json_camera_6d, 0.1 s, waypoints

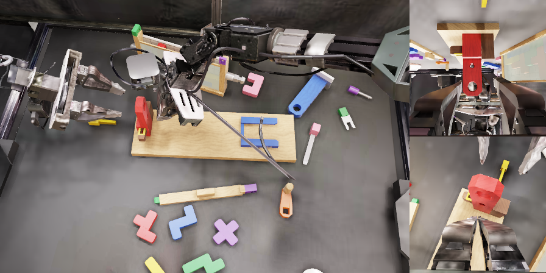R -88 -40 717, -52 51 68, -29 -86 42, 0. L -168 -65 686, 87 21 45, 1 -92 40, 44. Camera 699, -1 -43 -90
{"right": {"position": [-0.088, -0.040, 0.717], "rotation": [-0.802, -0.019, -0.597, -0.294, -0.858, 0.422], "gripper": 0.000}, "left": {"position": [-0.168, -0.065, 0.686], "rotation": [-0.495, 0.345, 0.797, 0.012, -0.915, 0.403], "gripper": 0.044}}

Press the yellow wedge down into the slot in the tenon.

{"right": {"position": [-0.090, -0.040, 0.712], "rotation": [-0.793, -0.014, -0.609, -0.302, -0.860, 0.412], "gripper": 0.000}, "left": {"position": [-0.170, -0.057, 0.679], "rotation": [-0.490, 0.341, 0.803, 0.032, -0.913, 0.407], "gripper": 0.044}}
